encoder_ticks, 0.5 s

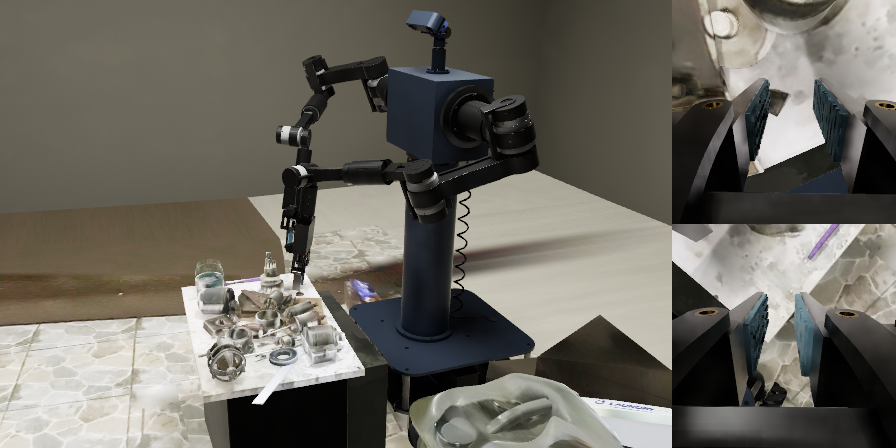R joints -22 37 -107 69 57 22, 397 -174 95, 24 26 -94, 59 -80 -7, 18. L joints 21 107 -39 111 -72 152, 424 -28 34, 11 -6 -99, -50 -86 0, 31. Camera 951 1737 894, -32 -88 -34, -94 34 0
1803,2471,831,2832,2700,2295,18,2286,3261,1605,3313,1229,3777,31

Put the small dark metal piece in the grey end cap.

1803,2471,831,2832,2700,2295,19,2289,3256,1605,3314,1232,3782,32
